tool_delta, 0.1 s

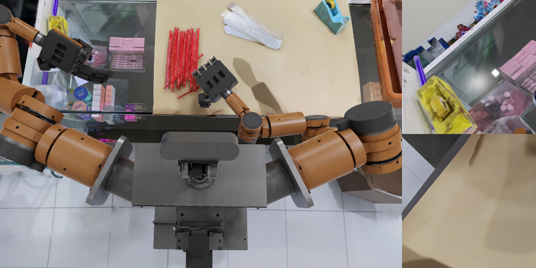R 23 1249 474, 7 100 -7, -1 -7 -100, 61, tips -96 -72 151, -113 -135 148, -87 -152 150, -37 -90 42, -19 -109 35. L -510 1180 591, -1 82 57, 100 0 0, 151, tips -94 46 167, -183 207 115, -160 232 111, -37 90 43, -19 109 34. Camera 1270, 0 98 22, 100 0 0

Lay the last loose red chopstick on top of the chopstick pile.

R500500502500500500499r500500501l500500500 Li500500500m500500501r500500500l500500500
